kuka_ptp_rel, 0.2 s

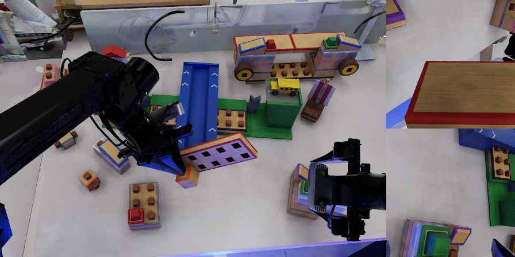R joints -9 59 45 -48 -34 -92, 251 -243 143, 43 50 -75, 89 -9 45, 81. L joints -30 113 100 -73 38 -19, 287 16 144, -29 -57 -77, -9 -78 61, 13. Camera -2 0 710, 56 -2 -83, -2 -100 1

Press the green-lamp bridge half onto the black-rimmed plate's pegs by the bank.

R: PTP_REL {A1 -13.00, A2 12.86, A3 7.57, A4 -15.33, A5 -6.69, A6 -12.32}
R: GRIP(82.7)
L: PTP_REL {A1 1.73, A2 -0.09, A3 0.54, A4 -0.43, A5 0.38, A6 15.24}
L: GRIP(0.0)
